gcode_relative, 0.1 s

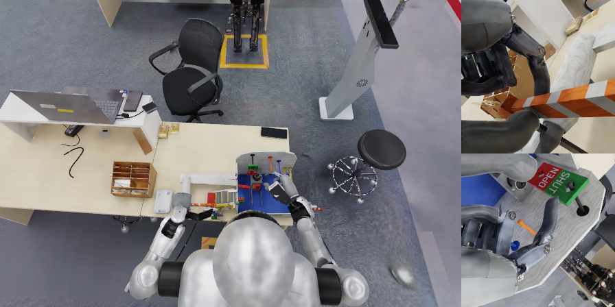R 387 -79 340, 22 87 -45, 96 -11 26, 27, tips 45 125 104, 42 159 117, 15 109 55, -1 115 59, -24 114 57. L 336 281 113, 10 26 -96, -99 3 -10, 8, tips 39 -124 82, 42 -132 123, 17 -105 64, 1 -110 63, -23 -110 63. Camera -19 39 1316, 47 3 -88, 4 -100 -1

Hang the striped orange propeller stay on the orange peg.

T1 G91 G1 X0.0 Y0.0 Z0.0 A0.0 B0.0 C0.0 S31.1
T2 G91 G1 X-0.5 Y0.8 Z3.5 A0.0 B0.0 C0.0 S0.0
